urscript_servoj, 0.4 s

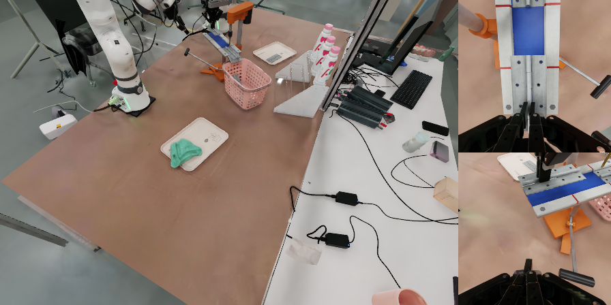R joints 59 -4 38 -141 -51 142 102, 23 0 208, 49 31 -82, 57 -82 3, 0. L joints -52 -7 -18 -133 -2 125 -34, 172 70 253, 0 0 -100, -56 -83 0, 7. Camera 845 -1154 858, -22 54 -81, 90 44 5
servoj([1.0233, -0.0705, 0.6622, -2.4585, -0.8960, 2.4776, 1.7855]) # right
rq_move(255) # right
servoj([-0.9032, -0.1309, -0.3170, -2.3154, -0.0404, 2.1731, -0.5895]) # left
rq_move(234) # left

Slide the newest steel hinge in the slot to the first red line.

servoj([1.0364, 0.0050, 0.7055, -2.3805, -1.0591, 2.3874, 1.9449]) # right
servoj([-0.9030, -0.1287, -0.3175, -2.3103, -0.0349, 2.1708, -0.5951]) # left
rq_move(255) # left
